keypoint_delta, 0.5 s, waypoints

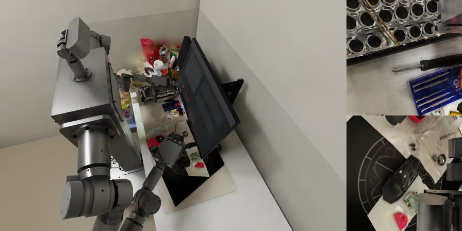R -18 833 363, -1 96 28, -86 14 -50, 61, tips -61 -57 143, -75 -126 141, -50 -144 139, -6 -90 63. L -73 908 787, -14 91 -39, 85 31 43, 123, tips -61 50 146, -92 187 128, -72 216 121, -11 105 33. Camera 973, 0 82 57, 100 0 0

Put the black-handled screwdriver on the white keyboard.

R500500500504499502496501498t500500500m500501500r500500501 L511517503505501503497499499t501500500i500500500r500500500
